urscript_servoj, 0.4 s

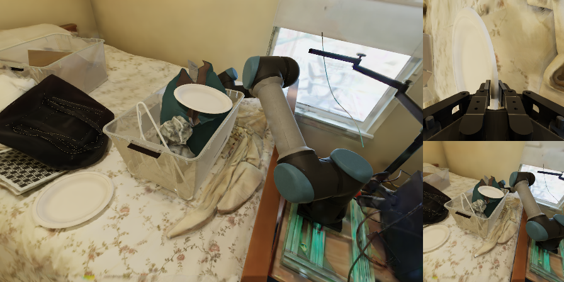R joints -231 -22 60 -159 -48 35, 791 -491 73, 76 12 -64, -60 -23 -76, 10. Camera 217 562 715, 29 -70 -65, -90 -44 8
servoj([-4.0231, -0.3914, 1.0555, -2.7816, -0.8454, 0.6130])
rq_move(224)

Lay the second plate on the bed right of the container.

servoj([-4.0238, -0.3716, 1.0556, -2.8144, -0.8509, 0.6200])
rq_move(255)
